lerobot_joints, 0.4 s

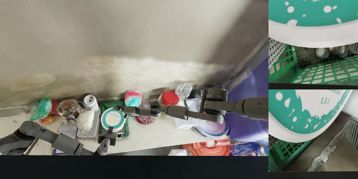R joints -53 109 36 -29 -40 -11 -43, 474 115 107, 34 75 -57, -8 63 78, 79. L joints 55 100 12 -70 0 74 -113, 339 153 54, 53 4 -85, -12 -98 -13, 81. Torso joints 386. Base. Head 0 54. Camera 61 1 943, 58 0 -81, 0 -100 1
{"right_j1.pos": -53.0, "right_j2.pos": 108.6, "right_j3.pos": 36.1, "right_j4.pos": -29.2, "right_j5.pos": -40.1, "right_j6.pos": -11.2, "right_j7.pos": -43.4, "right_grip.pos": 98, "left_j1.pos": 55.5, "left_j2.pos": 99.6, "left_j3.pos": 11.7, "left_j4.pos": -70.1, "left_j5.pos": -0.2, "left_j6.pos": 73.8, "left_j7.pos": -113.4, "left_grip.pos": 100, "t1.pos": 385.8, "forward.pos": 0.0, "left.pos": 0.0, "turn_left.pos": 0.0, "pan.pos": 0.0, "tilt.pos": 54.3}

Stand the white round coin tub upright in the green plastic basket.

{"right_j1.pos": -52.9, "right_j2.pos": 109.5, "right_j3.pos": 41.3, "right_j4.pos": -25.4, "right_j5.pos": -41.7, "right_j6.pos": -15.1, "right_j7.pos": -45.7, "right_grip.pos": 100, "left_j1.pos": 56.1, "left_j2.pos": 99.5, "left_j3.pos": 12.2, "left_j4.pos": -70.0, "left_j5.pos": 0.8, "left_j6.pos": 73.8, "left_j7.pos": -113.8, "left_grip.pos": 99, "t1.pos": 385.8, "forward.pos": -0.1, "left.pos": 0.0, "turn_left.pos": 0.0, "pan.pos": 0.0, "tilt.pos": 54.2}
